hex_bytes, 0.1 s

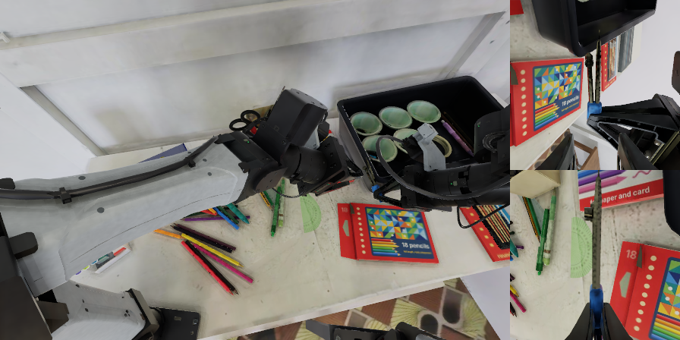R 229 418 188, -49 82 29, 87 49 8, 7. L 161 385 211, 85 53 8, 52 -85 6, 30. Camera 567, -4 86 51, 100 4 0

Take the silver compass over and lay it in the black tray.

87789B7EF7AB8027BCFFF8017F976D8087FA7FEB0F
